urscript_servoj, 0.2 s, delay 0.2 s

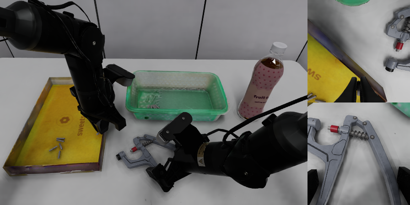R joints 42 113 -36 -9 -25 3, 285 -31 16, 46 52 -72, 74 -67 -1, 98. L joints -30 112 -78 1 58 11, 329 120 71, 0 -1 -100, -65 -76 1, 3. Camera 15 2 445, 73 0 -68, 1 -100 1
servoj([0.7289, 1.9777, -0.6316, -0.1618, -0.4371, 0.0558]) # right
rq_move(3) # right
servoj([-0.5266, 1.9525, -1.3535, 0.0168, 1.0189, 0.1870]) # left
rq_move(248) # left

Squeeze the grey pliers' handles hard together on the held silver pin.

rq_move(0) # right
servoj([-0.5841, 2.0411, -1.4728, 0.0277, 1.0698, -0.2474]) # left
rq_move(255) # left
